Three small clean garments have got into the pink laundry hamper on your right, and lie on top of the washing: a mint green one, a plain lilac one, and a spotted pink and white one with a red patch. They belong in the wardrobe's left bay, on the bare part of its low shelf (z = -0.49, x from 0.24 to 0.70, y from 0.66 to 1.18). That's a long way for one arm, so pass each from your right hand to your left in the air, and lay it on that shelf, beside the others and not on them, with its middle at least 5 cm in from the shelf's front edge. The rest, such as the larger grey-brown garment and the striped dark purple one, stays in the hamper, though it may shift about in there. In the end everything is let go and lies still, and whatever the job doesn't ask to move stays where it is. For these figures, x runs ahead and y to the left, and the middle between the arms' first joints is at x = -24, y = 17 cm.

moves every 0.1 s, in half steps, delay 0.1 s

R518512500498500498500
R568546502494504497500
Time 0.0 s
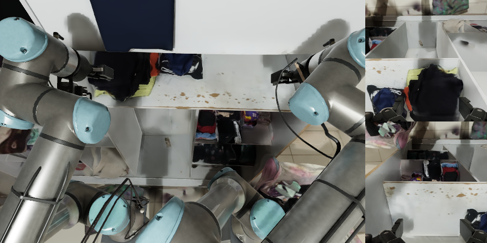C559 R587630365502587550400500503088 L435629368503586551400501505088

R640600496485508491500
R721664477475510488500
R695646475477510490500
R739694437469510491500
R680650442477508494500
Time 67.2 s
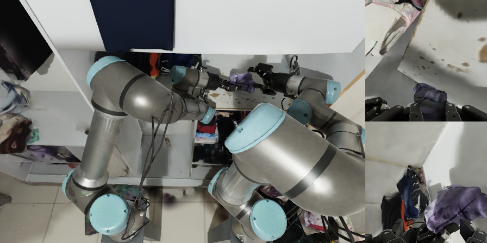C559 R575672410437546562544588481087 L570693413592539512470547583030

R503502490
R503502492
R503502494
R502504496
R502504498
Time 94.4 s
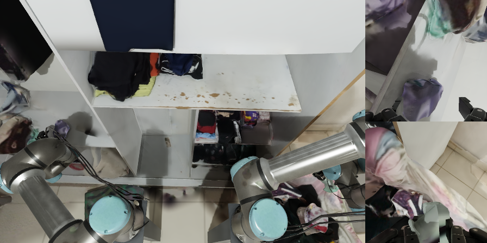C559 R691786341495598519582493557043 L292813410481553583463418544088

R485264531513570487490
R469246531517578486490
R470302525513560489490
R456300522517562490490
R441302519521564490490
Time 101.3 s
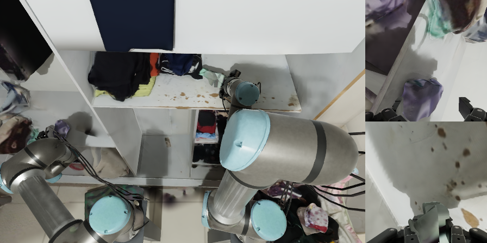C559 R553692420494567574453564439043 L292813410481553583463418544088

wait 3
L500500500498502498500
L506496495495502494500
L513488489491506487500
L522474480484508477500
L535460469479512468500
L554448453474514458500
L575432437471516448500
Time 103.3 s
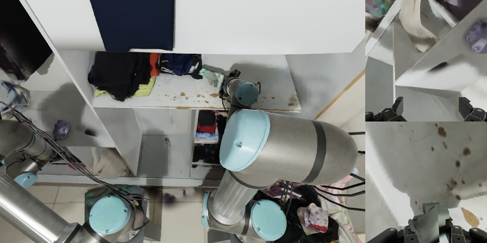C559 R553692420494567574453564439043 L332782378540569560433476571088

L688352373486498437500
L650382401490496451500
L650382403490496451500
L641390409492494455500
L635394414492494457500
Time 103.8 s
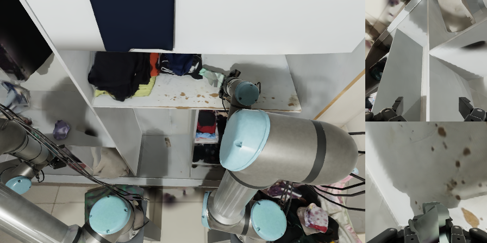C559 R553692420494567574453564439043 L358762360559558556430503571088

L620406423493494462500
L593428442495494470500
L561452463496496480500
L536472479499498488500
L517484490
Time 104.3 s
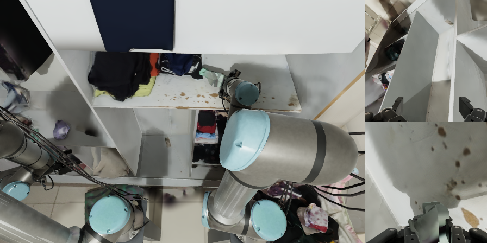C559 R553692420494567574453564439043 L375749350567548556430518569088

L508492495
L502494498
hold
hold
hold
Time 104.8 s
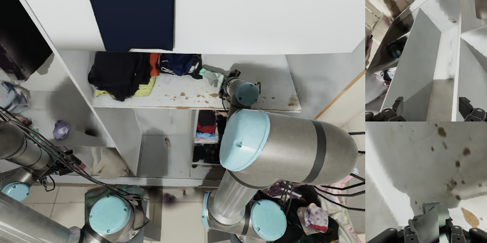C559 R553692420494567574453564439043 L376748349568547556430520569088

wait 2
L505498506500502502500
L518486517499508508500
L539468533500520518500
L569446550501532530500
L598424566504546542500
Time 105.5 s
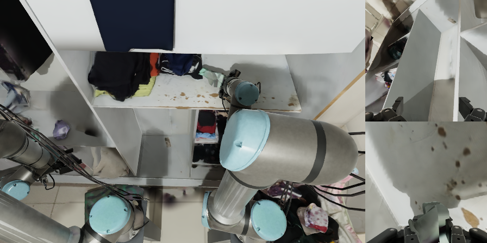C559 R553692420494567574453564439043 L378746351569549554432518571088

L627404579509556551500
L654388585513564561500
L678374585520570569500
L697364577529574574500
L657394554525558558500
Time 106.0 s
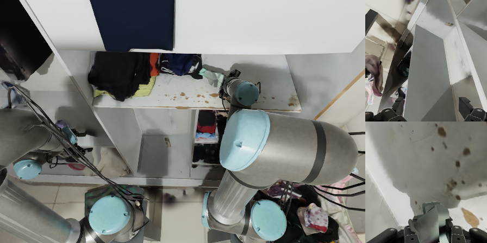C559 R553692420494567574453564439043 L397731362566565537453498588088

L667388546533558557500
L676384533541556557500
L693370525551560560500
L706358512563560557500
L707354498571558552500
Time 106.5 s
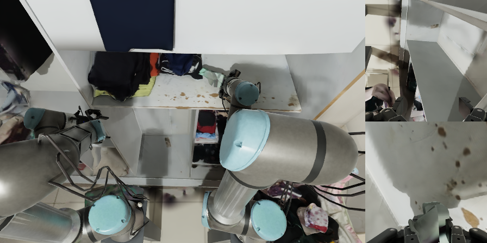C559 R553692420494567574453564439043 L424713370553579531488471595088

L697356483574554542500
L682362470575548532500
L663374460572542520500
L641386456565536510500
L615404456556530503500
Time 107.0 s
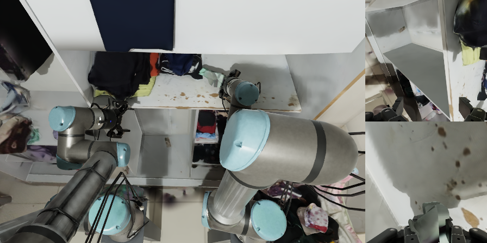C559 R553692420494567574453564439043 L453692367547575546523439576088

L589422460546524500500
L563444468534516497500
L538464479522510498500
L523480488512506499500
L512490495506504499500
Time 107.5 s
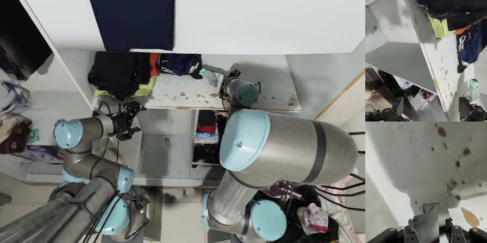C559 R553692420494567574453564439043 L466681362553564556531424557088

L506496497
hold
hold
hold
L505498510
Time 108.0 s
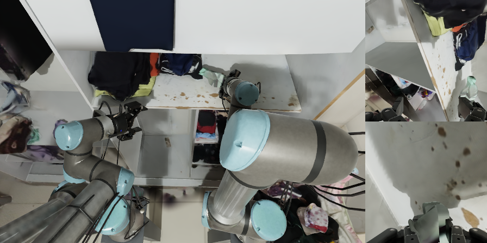C559 R553692420494567574453564439043 L467680362553563557531423555088

L517490539500496504500
L541478581503492506500
L574466630507488509500
L613460671511484511500
L658460701515482513500
L637470663513486509500
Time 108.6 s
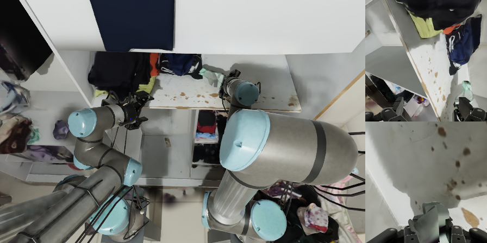C559 R553692420494567574453564439043 L474676375549563560532423555088

L669478664515484507500
L697490657516484505500
L661496620512486503500
L683504614514486503500
L687512598516486501500
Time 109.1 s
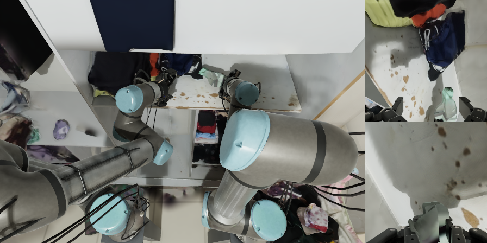C559 R553692420494567574453564439043 L499673399542560568531420551088

L684518582516486499500
L654518563514488499500
L608516541510492497500
L566510522506494499500
L535506511
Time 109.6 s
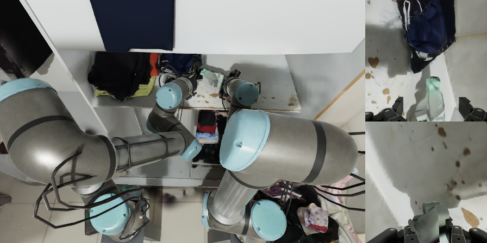C559 R553692420494567574453564439043 L523675411537555575528416547088

L517502507
L508502503
L502500504
hold
hold
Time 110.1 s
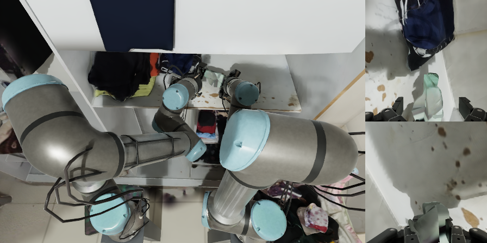C559 R553692420494567574453564439043 L526676411536554576528416547088

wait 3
L514514525
L545546580
L570586634
L573600648
L557584621
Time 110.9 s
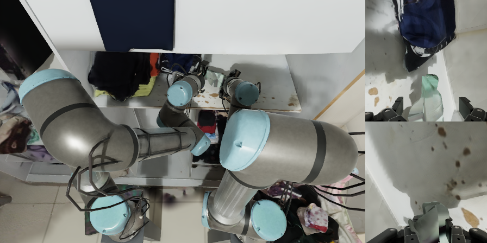C559 R553692420494567574453564439043 L530680419536554576528416547088

L535560581
L518536545
L510518521
L505508510
L504504504
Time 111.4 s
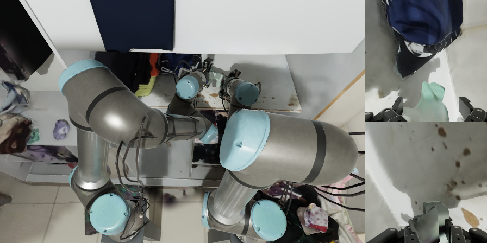C559 R553692420494567574453564439043 L536689432536554576528416547088

hold
hold
hold
hold
hold
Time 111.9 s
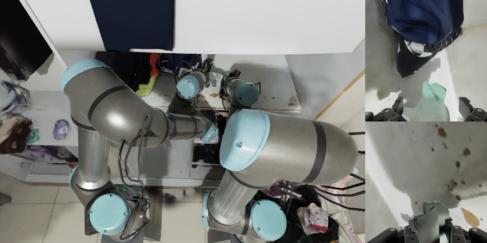C559 R553692420494567574453564439043 L536689432536554576528416547088

hold
hold
hold
hold
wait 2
L500498498500500500460
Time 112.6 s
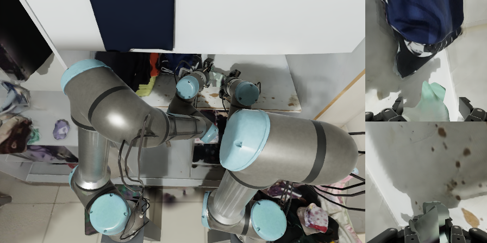C559 R553692420494567574453564439043 L536689432536554576528416547088

L500498498500500500460
L500498498500500500460
hold
L500498498500500500460
L498498498500500500460
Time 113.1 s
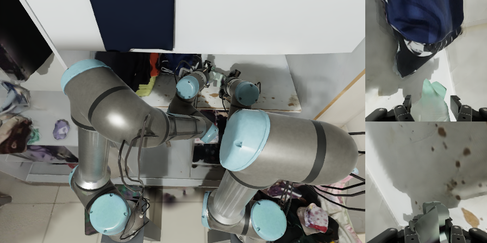C559 R553692420494567574453564439043 L536689432536554576528416547058

L500498498500500498460
R498504498 L500496498500500498460
R498504498 L500496498500500498460
L502498496500500500466
L502498496500502500473
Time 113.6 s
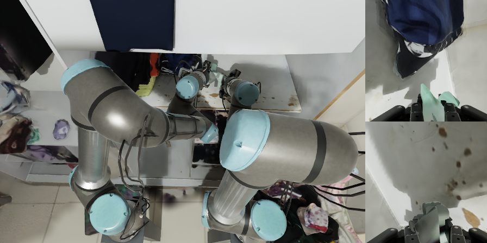C559 R553692420494567574453564439042 L536689432536554576528416547028

L502498496500502500473
L502498496500502500473
L502498496
L502498496
L502498496
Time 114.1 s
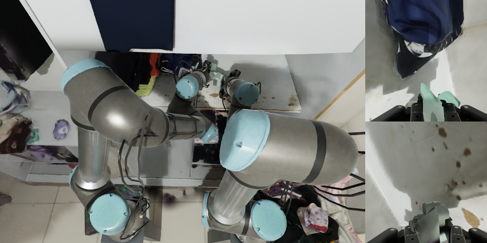C559 R553692420494567574453564439042 L536689432536554576528416547027

L502498496
L502498496
L502498496
L502498496
L502498496
L502498496
L502498496
L502498496
L502498498
L502498498
L502498498
L502498498
L502498498
L502498496
R498500498500500500540 L502498496
R498498496500500500540 L502498496
R499494492500500500540 L502498498
R499492490500500500540 L502498498
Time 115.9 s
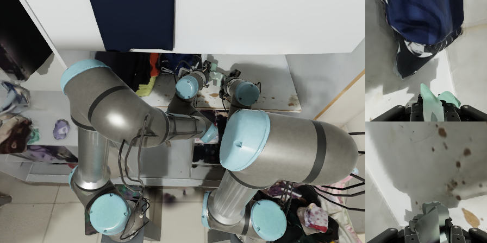C559 R553692420494567574453564439042 L536689432536554576528416547027

R499490486500500500540 L502498498
R501488484500500500524
R502482478500500500510 L500498498500498500478
R504478472500500500506 L500498498500498500479
R503472468 L498498498500498500479
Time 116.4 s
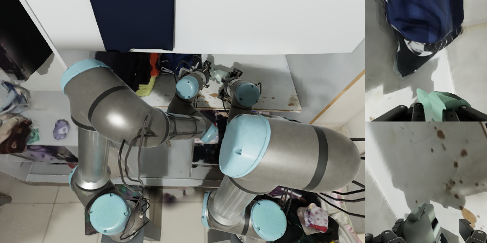C559 R553690418494567574453564439087 L536689432537554576528416547022

R503470466 L498498500500500500479
R503472468
R504480476
R503488484
R503494492
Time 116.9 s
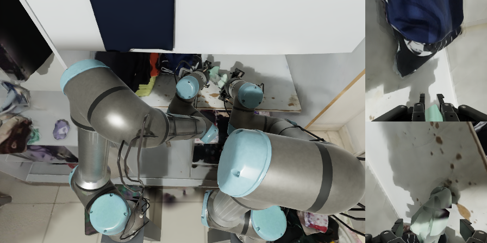C559 R553686413494566575453564439088 L536689432537554576528416547022

R502498496
hold
hold
hold
hold
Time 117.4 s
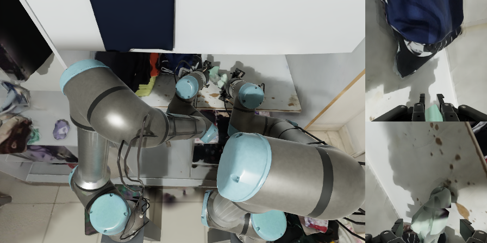C559 R553686412494566574453564439088 L536689432537554576528416547022

hold
L459478492
L383438470
L344420456
L360430458
L399452467
L442474479
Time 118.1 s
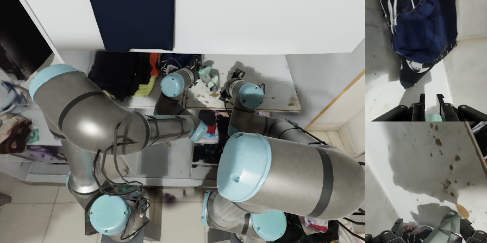C559 R554686412494567574453564439088 L522681429537554576528416546021

L471488489
L488496495
hold
L508504503
L510506505
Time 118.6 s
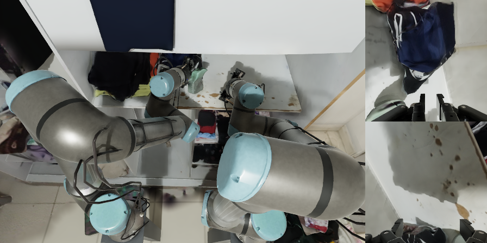C559 R554686412494567574453564439088 L515678426537554576528416546021

L512506505
L510504505
L508502503
L504500502
hold
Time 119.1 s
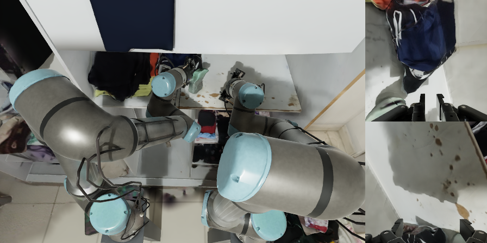C559 R554686412494567574453564439088 L516679427537554576528416547021

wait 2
L496498498
hold
L475474470508500495490
L435434417521500490490
L412414391529500485490
L423426402525500488490
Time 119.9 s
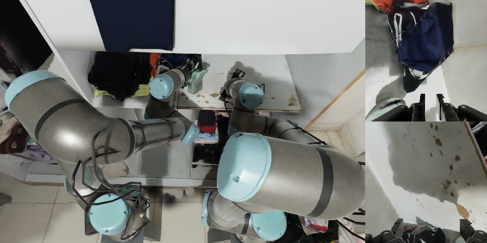C559 R554686412494567574453564439088 L514676423538551577526414544021

L444448431517500490490
L468472459510500495490
L484486479
L493494491
L498496496
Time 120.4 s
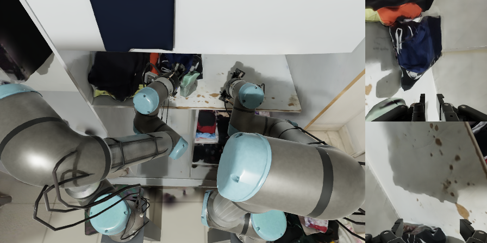C559 R554686412494567574453564439088 L505668413540542581522409536021

hold
hold
hold
hold
hold
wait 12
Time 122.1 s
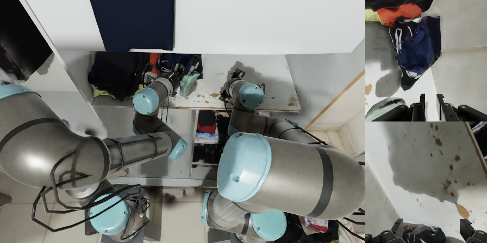C559 R554686412494567574453564439088 L505668413540542582522409536021

hold
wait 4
L491500491
L467500467492504497490
L431504428483508493490
L395514381473512490490
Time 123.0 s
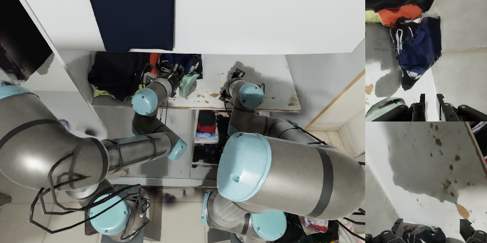C559 R554686412494567574453564439088 L504668411540542581522410536021

L369528333463514485490
L355546292456516482490
L386542327465512485490
L395556314462512483490
L410564315462512481490
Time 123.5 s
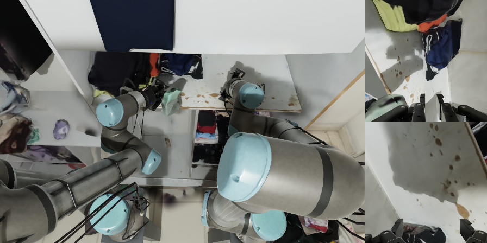C559 R554686412494567574453564439088 L486671388549552570519416550021

L422568320464510481490
L439560349470508483490
L461544393479506488490
L478528436487504493490
L489516467494502497490
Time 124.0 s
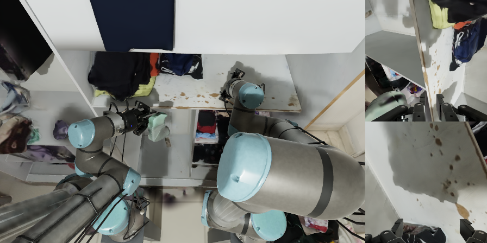C559 R554686412494567574453564439088 L475680365557558558515423563021

L495508484
L497504492
L498502496
hold
hold
